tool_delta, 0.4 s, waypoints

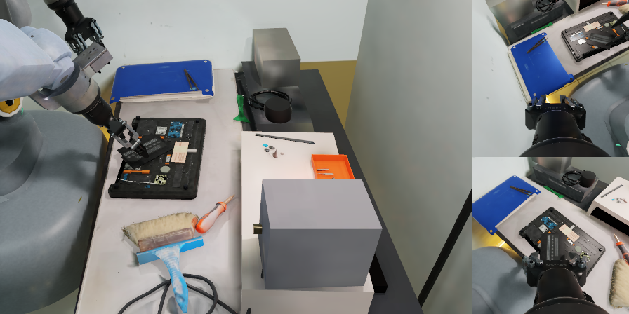R -220 610 769, 34 89 32, 69 0 -73, 89. L -348 574 1064, 36 93 -3, -39 12 -91, 40. Camera 656, 0 64 77, 100 0 0

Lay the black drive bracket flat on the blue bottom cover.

R510499524499500501501 L500500500500500500501
